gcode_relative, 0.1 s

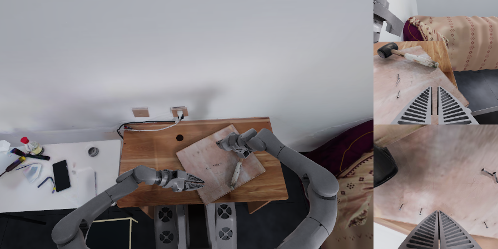R 619 -152 40, 36 32 -88, -67 75 0, 0. L 383 -32 91, -4 -84 -54, -100 5 0, 11. Camera 80 50 1302, 47 -2 -88, -6 -100 -1

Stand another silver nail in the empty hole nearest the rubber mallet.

T1 G91 G1 X-0.1 Y-0.5 Z-1.1
T2 G91 G1 X0.0 Y0.0 Z0.0 A0.0 B0.0 C0.0 S12.0
